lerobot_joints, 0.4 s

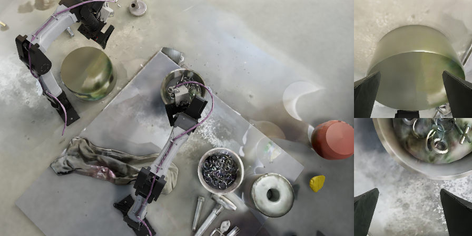R joints 24 126 115 -55 -26 -42, 435 -78 118, 16 56 -81, 95 -31 -3, 87. L joints 17 104 101 -79 2 -2, 316 423 160, 15 1 -99, 33 -94 4, 87. Camera 246 -290 1242, 14 18 -97, 81 -59 1
{"right_j1.pos": 23.8, "right_j2.pos": 125.7, "right_j3.pos": 115.3, "right_j4.pos": -55.3, "right_j5.pos": -26.5, "right_j6.pos": -41.5, "right_grip.pos": 100, "left_j1.pos": 17.5, "left_j2.pos": 103.5, "left_j3.pos": 100.6, "left_j4.pos": -78.8, "left_j5.pos": 1.7, "left_j6.pos": -1.9, "left_grip.pos": 100}

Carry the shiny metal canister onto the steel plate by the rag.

{"right_j1.pos": 40.7, "right_j2.pos": 117.6, "right_j3.pos": 102.0, "right_j4.pos": -40.8, "right_j5.pos": -12.9, "right_j6.pos": -3.4, "right_grip.pos": 100, "left_j1.pos": 34.5, "left_j2.pos": 104.6, "left_j3.pos": 99.0, "left_j4.pos": -85.7, "left_j5.pos": 7.3, "left_j6.pos": -15.3, "left_grip.pos": 100}
